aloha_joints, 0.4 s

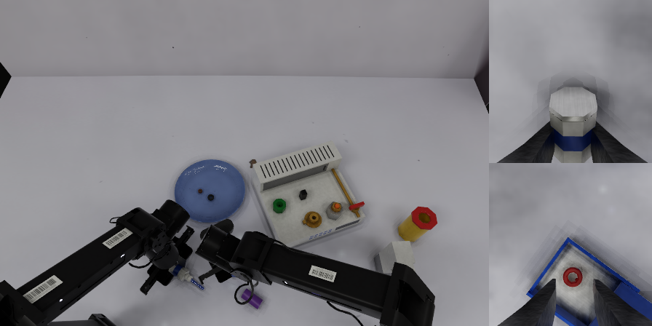R joints 65 102 77 -49 12 34, 189 36 54, 29 18 -94, 51 -86 -1, 28. L joints -31 80 48 -58 11 -89, 167 163 20, -9 -16 -98, 84 -54 1, 28. Camera -45 -5 877, 52 2 -85, 2 -100 -1
[-0.549, 1.404, 0.843, -1.007, 0.183, -1.551, 0.32, 1.136, 1.778, 1.346, -0.851, 0.203, 0.590, 0.32]

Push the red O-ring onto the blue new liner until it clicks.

[-0.549, 1.404, 0.843, -1.007, 0.183, -1.551, 0.18, 1.137, 1.805, 1.262, -0.735, 0.202, 0.590, 0.31]
